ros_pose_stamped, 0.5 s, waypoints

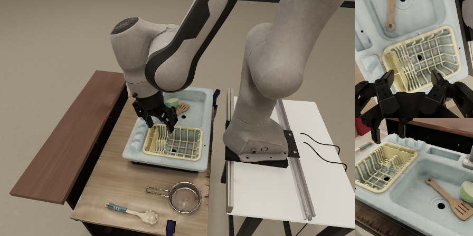R 281 80 148, -20 -2 -98, -93 33 18, 68. Camera 156 559 688, 10 -69 -71, -99 -16 1
pose: {position: {x: 0.2811, y: 0.0803, z: 0.1481}, orientation: {x: 0.577, y: -0.810, z: -0.052, w: 0.086}}
gripper: {position: 0.0676}

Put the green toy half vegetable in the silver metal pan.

pose: {position: {x: 0.2763, y: 0.0152, z: 0.1422}, orientation: {x: 0.329, y: -0.942, z: -0.015, w: 0.066}}
